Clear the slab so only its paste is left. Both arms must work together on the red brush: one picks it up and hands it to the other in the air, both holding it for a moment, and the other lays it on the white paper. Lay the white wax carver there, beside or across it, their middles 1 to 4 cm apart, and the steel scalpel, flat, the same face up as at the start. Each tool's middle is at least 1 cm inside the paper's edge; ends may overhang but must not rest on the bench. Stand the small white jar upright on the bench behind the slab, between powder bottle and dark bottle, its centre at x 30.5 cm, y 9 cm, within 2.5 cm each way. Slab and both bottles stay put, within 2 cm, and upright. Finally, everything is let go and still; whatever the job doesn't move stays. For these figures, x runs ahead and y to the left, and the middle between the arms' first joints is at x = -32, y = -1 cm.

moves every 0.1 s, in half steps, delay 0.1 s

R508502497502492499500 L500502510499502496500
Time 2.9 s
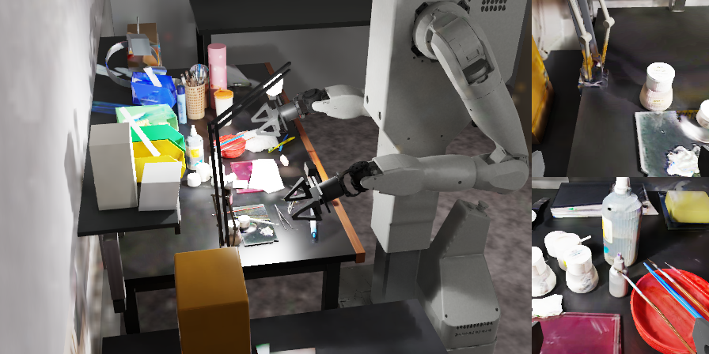C531 R491749755408536485483498599089e649740779 L515751632409538484484501599089e670739663

R512504499505486497500 L502510520500506490500
R525506497508476494500 L500514532501510484500
R535508497510468493500 L500516544502514482500
R539508499511466492494 L498514548502516479500
R537510501513466491494 L498514548501516477500
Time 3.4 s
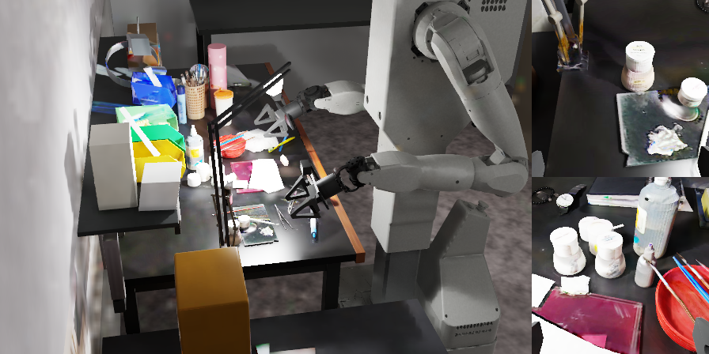C531 R497751752415541465461496592087e649737792 L515755640414551493493501600089e668740660

R538508495511466492493 L498514546499514478500
R537508496511464492500 L496514547500514480500
R535510497511464492495 L499516547500514480500
R535508497513466494500 L498514546500514480500
R535506497513466494500 L498512536500512483500
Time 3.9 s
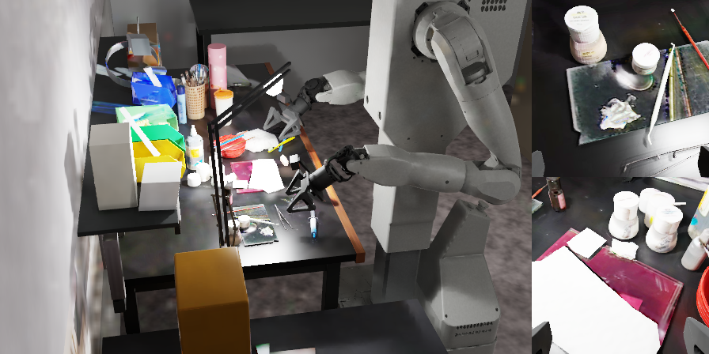C531 R507753748434550444433494574077e646729814 L515758651426567504506500600089e662742651

R537508496510464493500 L497508527499510488500e466478308
R534506496511464495494 L503510508499506491500e476474321
R534508496513464494494 L503510498497504492500e477476354
R534508496513464494494 L505510497495502493500e483478390
R534508496511464495500 L505508497497502495500e487482423
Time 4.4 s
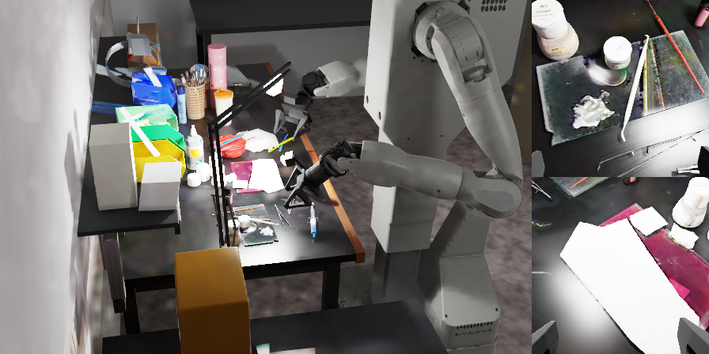C531 R519755745459559430412495548070e638721832 L514758655429570508509499600089e658741633

R530508498511466495495 L501506494
R526508499511468495500 L502506499
R513504501508480497500 L501506502
R507502503506484498500 L504506502e496488463
R510504500506484498500 L504506502e494484453
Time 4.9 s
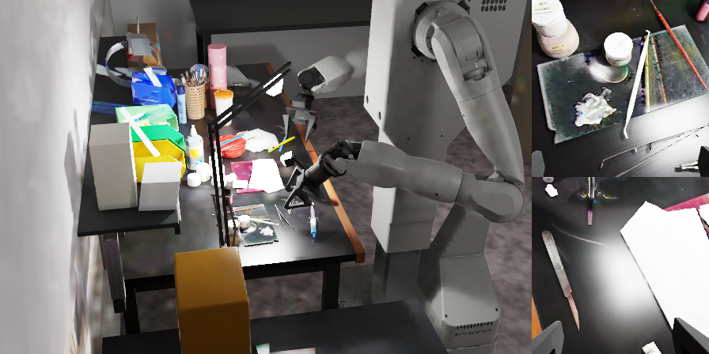C531 R526757744480565426403499525065e628714843 L514758655429570507509499600089e656739624

R510504497504484499500 L502504499
R504500502506486501500 L500502493
R500502503504490499500 L501502504e489486461
R501502502504490499500 L502502503e487480448
R504502502504488499500
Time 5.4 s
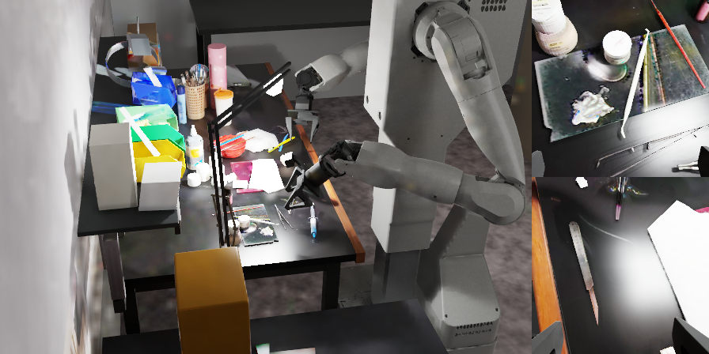C531 R530757742491567426401501513065e623711846 L515759657430571509512498599089e655736618

R504502502504490499500 L497498490
R495500503 L501500504e490488468
R492500503 L502502506e490486468
R493500505
R493500505 L500500493
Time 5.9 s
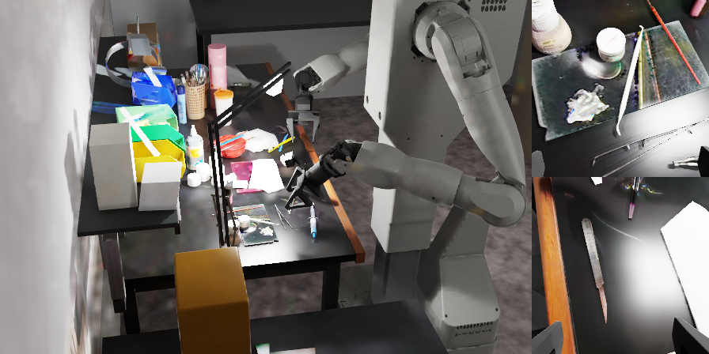C531 R532758742495567426400502508065e621710847 L514759655430571508511500599089e653734612

R493500505
R497500502
hold
hold
hold
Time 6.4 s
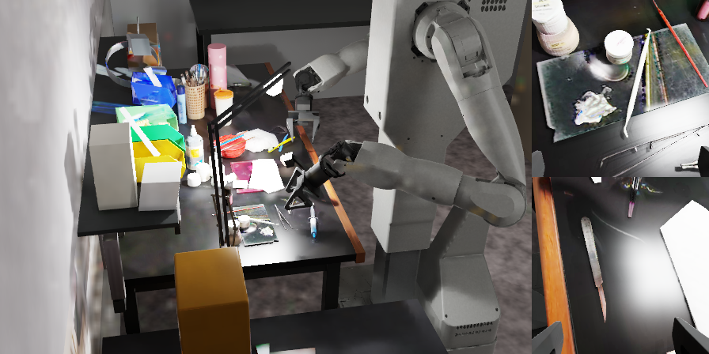C531 R531758742495568427400501508065e620711847 L514759655430571507510500599089e652734612

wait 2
R501508492503496500492 L488504501
R504514482508494501492 L480510502500496500500
R506524467514490500488 L458522503499492498491
R502516472512492499492 L469516505500496497491e456502483
R498514467513490501500 L460518509502496499495e445500475
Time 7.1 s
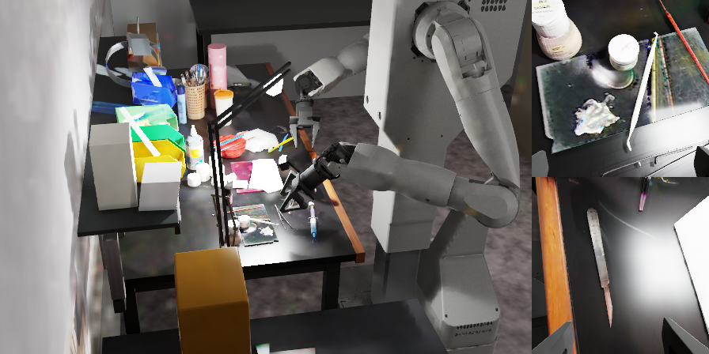C531 R534762737500573432400502502048e615713846 L509763657431572505507499600080e647736613

R492514479511494502500 L472506495
R502522462514490500491 L457514489497492500493
R501530453521488502491 L451520503500492497493e443512503
R507526455516488498495 L463522509500496497500e449504490
R496518453516490501491e447532464 L458510503500496500493
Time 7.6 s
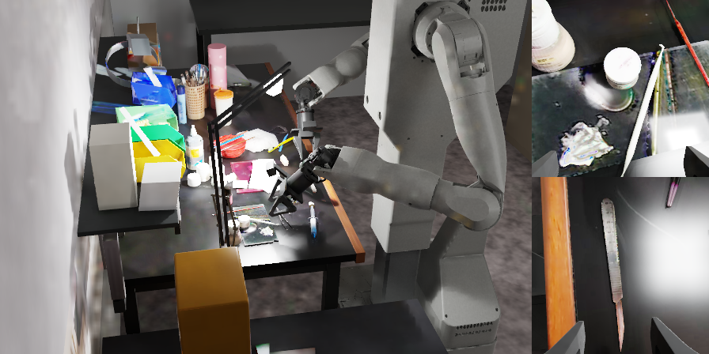C531 R537770729507582444400504493039e604718842 L501768659432574504504498600072e637738612

R493522459517490503491 L455508488496492501493
R495520459513490501500 L461522501500494497500e457506506
R493508473506494501500 L475510510e466498490
R493508480506498501500 L482500503
R499512481506498501500 L485500489496496501500
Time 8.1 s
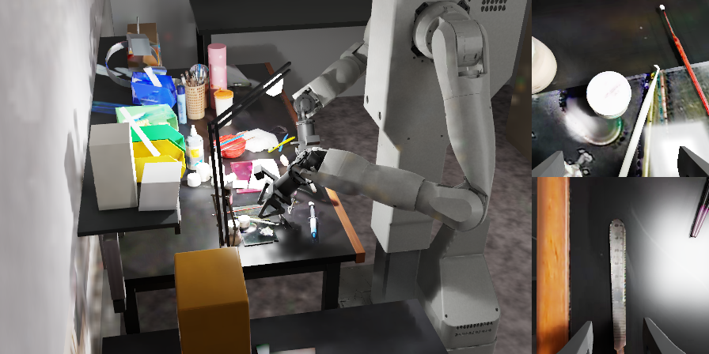C531 R536774722509588454401503487030e595724835 L494771659433574501500499600065e628738611

R502514479504496499500 L488506496
R503510480e500520476 L491506501e485494489
R500508486502498499500e503520476 L492504503e483492483
R501508484502500499500 L490500497
R504510485502500499495 L493500490
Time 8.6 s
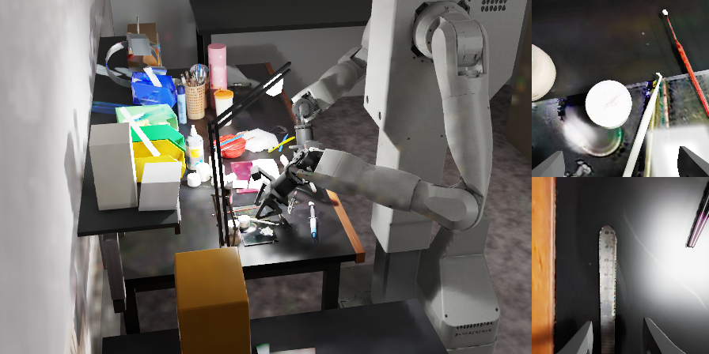C531 R536777719510590457401503484030e593726831 L492772659433574500499500600065e625738610

R505512487502500499495 L497500495
R500506490
R499502496 Le494494487
Re510508490 Le494494487
Re511508492 L498498497
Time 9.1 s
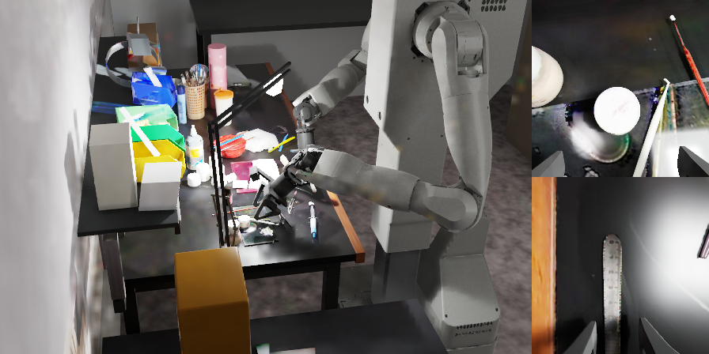C531 R537779718510590458401504484025e593728829 L491772658433574499499500600065e624737609

R503500493
R507502495
R504502499
hold
hold
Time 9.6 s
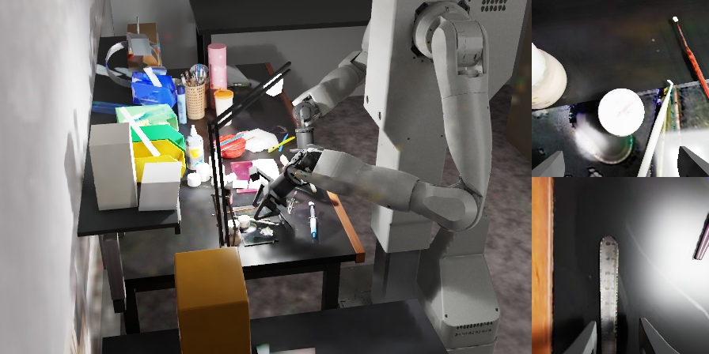C531 R536778717510590458401504484025e594729828 L491771657432574499498500600065e624737608

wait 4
R502502499
R506506498
R509506496499500498500
R509508496
R506508498e521510488
R503510500e523512488 Le492492486
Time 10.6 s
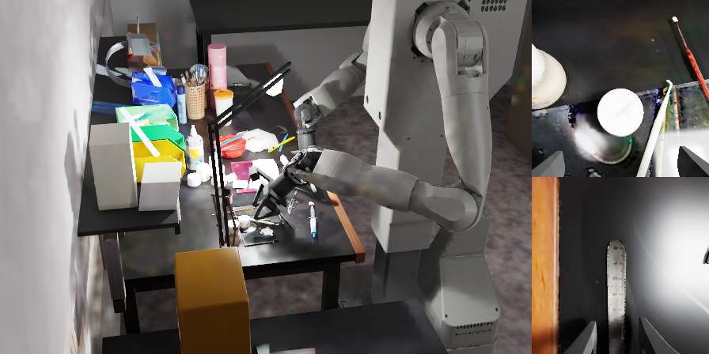C531 R537780717510590457401504485025e596729827 L491771658433574499499500600065e624737608

R504512499 Le491492484
R506514501 L499498496
R501512504 L498498494
R501512504
R502512503e516506491
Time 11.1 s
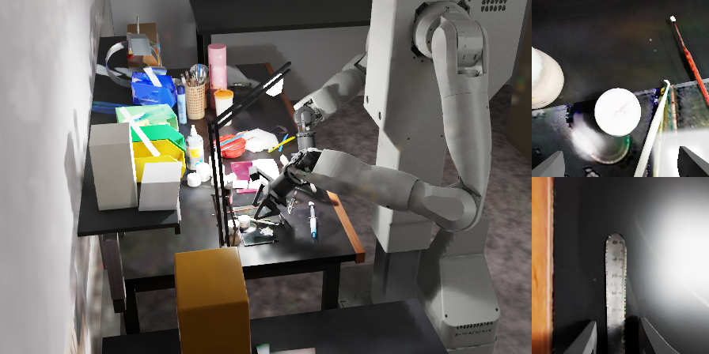C531 R538783717511590457401505484025e599731826 L491772658433574499499500600065e623736607

R500512503e519508489
R502516503
R500500500
R500500500500500500500 L500500500
hold
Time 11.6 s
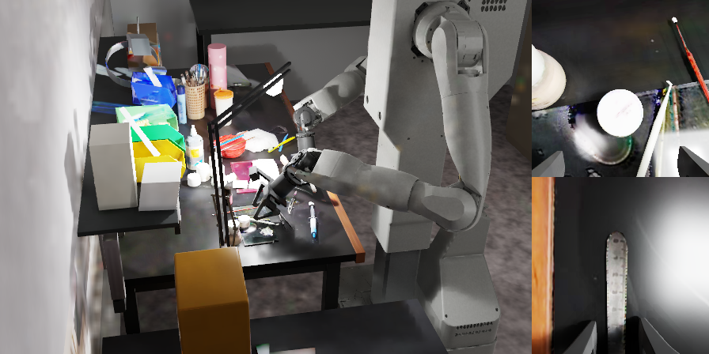C531 R538783717511589456401505484025e600732825 L491771658432574499499500600065e622736606

hold
R500504500 L487508499
R500506500 L476516500
R500504500500500500482 L467520499
R500504500500500500482 L464518501
R496504501501500502493 L468514503
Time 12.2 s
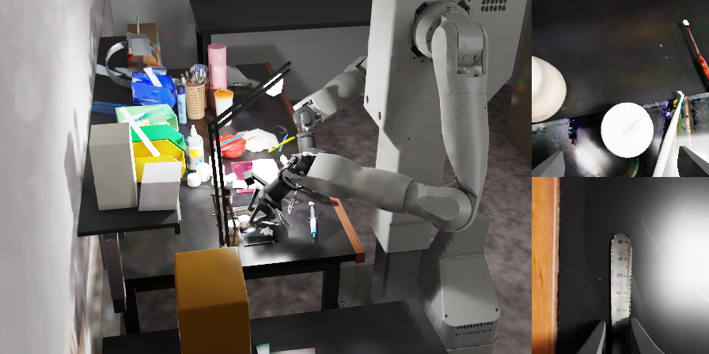C531 R539782717513589456402506484010e601732824 L486776657433574498498501600065e619736607

R494504502e513508491 L474512501
R494506502e516508488 L482508503
R499506498 L488506504
R498504501 L493502505500500500461e490494493
R498504501 L498500504500500500461e491494491
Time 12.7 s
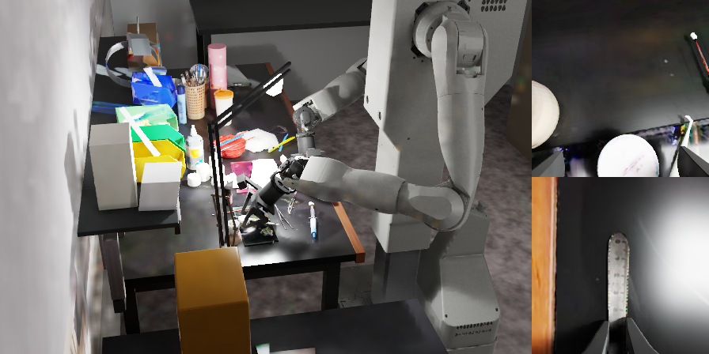C531 R538782717513589456402506484010e602733823 L482778657433574498498501600051e616736608

R498504501 L498498501500502500475
R497504502 L497496495501500502494
R498504501 L497498495500500500494
R498504501 L500500500500500500494
R497496502 L501492502500500500504
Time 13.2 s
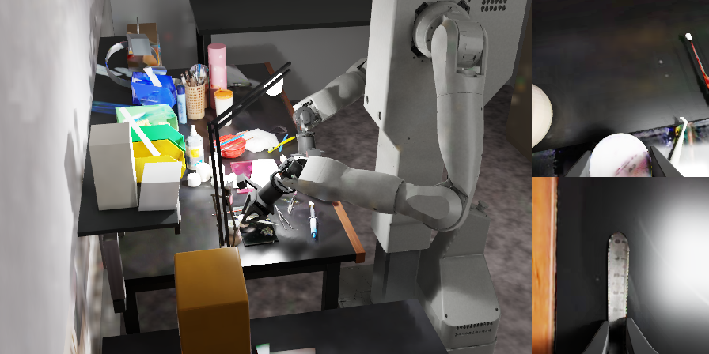C531 R538782717513589456402506484010e602733823 L482778657433574499498500600032e615736607

R498488501 L501484502
R497474500 L500472500
R500464500 L499466498
R500462500e508504494 L499468498
R501468502e511506492 L500474500
R497478500 L500486500
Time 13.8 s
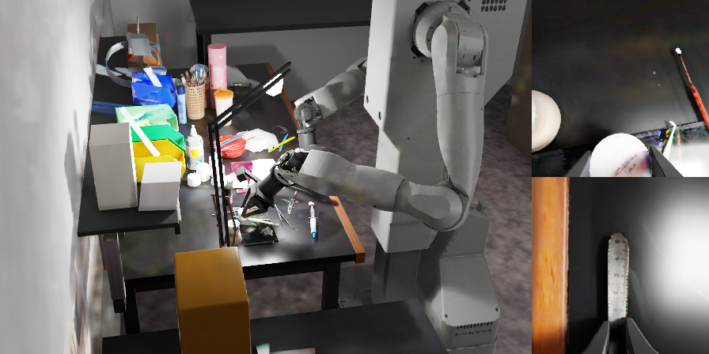C531 R537778718511590458401505484010e602733824 L482771658433574499499500600032e614736607

R505488497 L499494498e495494489
R506494498 Le495494489
R503492498 L497498495
R503492498 L499498498
R503492498
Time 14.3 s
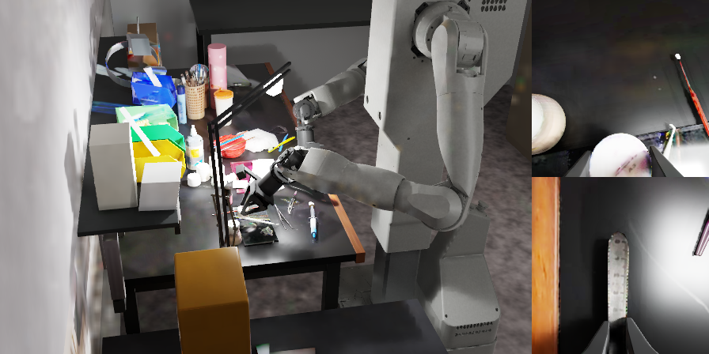C531 R537777718511590457401505484010e602733823 L482770657433574499498500600032e614735606

R502494499
hold
hold
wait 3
R484500502498502501500 L485502503
R469498505498504501500 L471506508
